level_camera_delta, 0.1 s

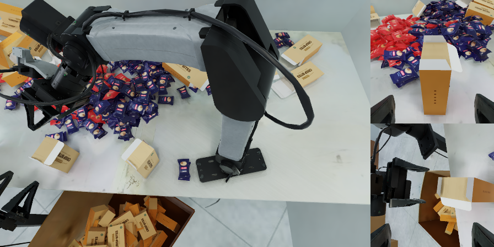R -301 381 199, -65 58 -49, 11 71 70, 71. L -395 478 81, 31 24 92, 95 0 -32, 72. Camera 599, -1 90 44, 100 1 0

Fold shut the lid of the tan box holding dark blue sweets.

R500500500500500500501 L502488497503501500501
